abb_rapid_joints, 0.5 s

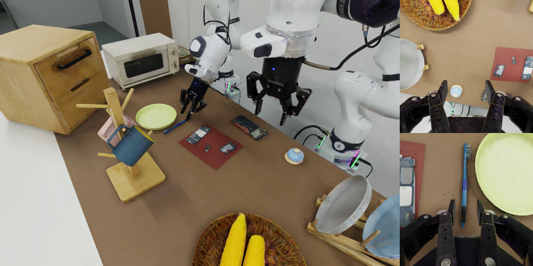R joints 6 0 24 -143 -58 158 71, 476 -105 45, 54 -5 -84, 20 -96 18, 36. L joints -2 -7 -8 -104 -3 92 -20, 501 327 306, -6 -1 -100, 24 -97 -1, 63. Camera 898 574 638, -44 -60 -67, -80 59 0
T_ROB_R: MoveAbsJ [6.4,0.5,24.2,-142.7,-58.4,157.6,71.2], vmax, fine, tool0;
T_ROB_R: g_MoveTo 35.6;
T_ROB_L: MoveAbsJ [-1.8,-6.9,-8.0,-104.0,-2.9,92.5,-19.5], vmax, fine, tool0;
T_ROB_L: g_MoveTo 62.9;

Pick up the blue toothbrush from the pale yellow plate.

T_ROB_R: MoveAbsJ [6.5,2.1,23.9,-141.2,-60.8,157.0,73.2], vmax, fine, tool0;
T_ROB_R: g_MoveTo 35.0;
T_ROB_L: g_MoveTo 62.7;
